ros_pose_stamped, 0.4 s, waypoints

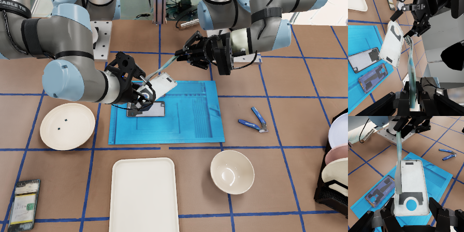R 451 -52 212, -41 49 -77, 77 64 0, 69. L 327 60 261, -13 -90 -42, -28 -38 88, 15. Camera 853 -12 814, -48 7 -88, 4 100 7
right_pose: {position: {x: 0.4506, y: -0.0520, z: 0.2120}, orientation: {x: -0.398, y: -0.853, z: -0.142, w: 0.306}}
right_gripper: {position: 0.0688}
left_pose: {position: {x: 0.3270, y: 0.0600, z: 0.2606}, orientation: {x: 0.830, y: -0.154, z: 0.021, w: 0.536}}
left_gripper: {position: 0.0152}

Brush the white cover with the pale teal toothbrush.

right_pose: {position: {x: 0.4504, y: -0.0520, z: 0.2122}, orientation: {x: -0.398, y: -0.853, z: -0.142, w: 0.306}}
right_gripper: {position: 0.0285}
left_pose: {position: {x: 0.3494, y: 0.0364, z: 0.2363}, orientation: {x: 0.831, y: -0.158, z: 0.019, w: 0.533}}
left_gripper: {position: 0.0001}
